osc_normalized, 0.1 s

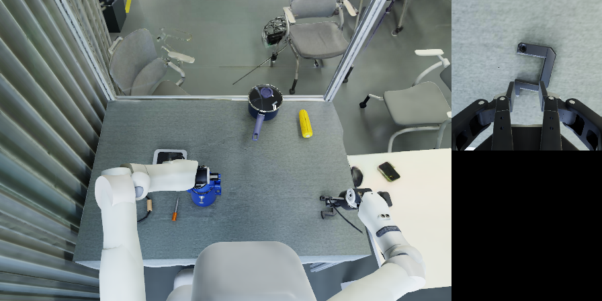R 398 -449 81, 18 8 -98, 0 -100 -8, 35. L 482 82 196, 40 -2 -92, 0 100 -2, 32. Camera 45 15 1211, 48 -3 -88, -3 -100 1

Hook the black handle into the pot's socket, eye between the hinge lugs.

[0.000, -0.007, -0.008, -0.003, 0.007, -0.012, 0.18, 0.000, 0.000, 0.000, 0.000, 0.000, 0.000, 1.00]
